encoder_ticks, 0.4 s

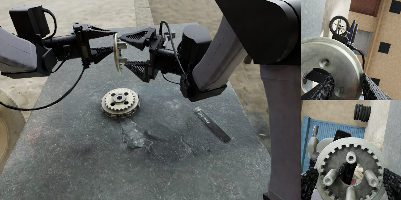R joints 13 122 53 75 -52 88, 440 20 154, 42 90 6, 15 0 -99, 89. L joints -1 113 63 38 73 -90, 446 52 186, 27 -96 -6, 20 0 98, 39. Camera -43 -6 444, 71 -5 -70, -9 -100 -3
2198,3434,2656,2907,1456,3053,89,2041,3335,2770,2484,2874,1027,39

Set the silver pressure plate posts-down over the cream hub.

2183,3433,2649,2915,1441,3057,90,2041,3335,2770,2484,2874,1027,0
